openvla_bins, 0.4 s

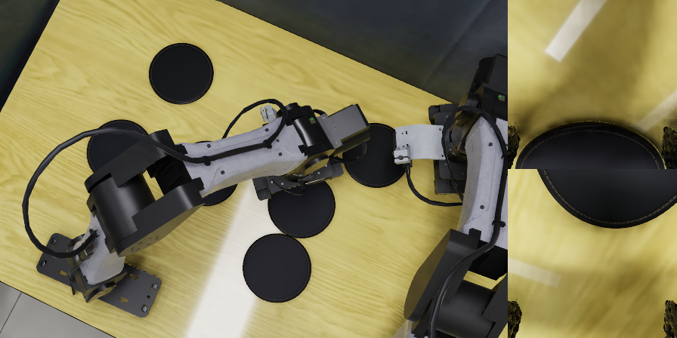R 307 -19 1027, 1 20 98, -2 -98 20, 94. L 66 12 1064, 0 21 98, 96 -29 6, 94. Camera 1059, 0 -21 -98

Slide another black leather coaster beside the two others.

128 128 128 128 128 128 255 114 112 102 133 130 109 255
